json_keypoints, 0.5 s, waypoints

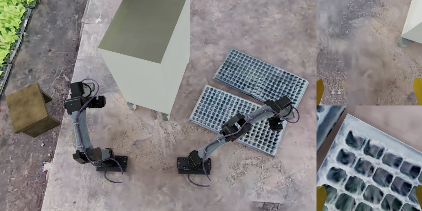R 264 -730 66, 2 -41 -91, -100 -7 0, 93. L 273 300 314, 47 2 -88, 3 -100 0, 93. Camera -247 -204 1463, 39 12 -91, 5 -99 -11
{"right": {"points": [260.6, -680.6, 174.8, 320.0, -726.7, 65.5, 207.2, -734.1, 65.8]}, "left": {"points": [216.2, 297.6, 420.0, 274.5, 243.1, 314.1, 270.9, 356.0, 314.3]}}

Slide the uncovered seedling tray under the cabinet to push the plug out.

{"right": {"points": [199.2, -717.8, 195.7, 241.9, -784.4, 89.2, 132.1, -757.8, 88.5]}, "left": {"points": [216.1, 297.5, 420.1, 274.5, 243.0, 314.1, 270.8, 356.0, 314.3]}}
